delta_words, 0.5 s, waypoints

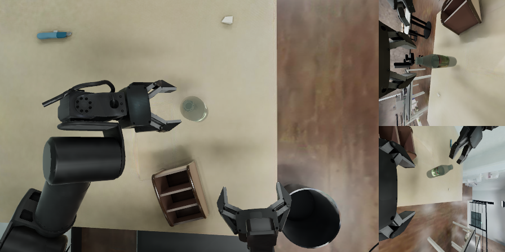R 35 653 -103, -10 60 80, 99 1 12, 107. L -133 621 65, 68 73 10, -15 1 99, 65. Camera 845, -15 99 3, 99 15 0

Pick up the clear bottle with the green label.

L right 32 down 25 away 3 tipnear 1 cw 1 tipleft 8 close 41
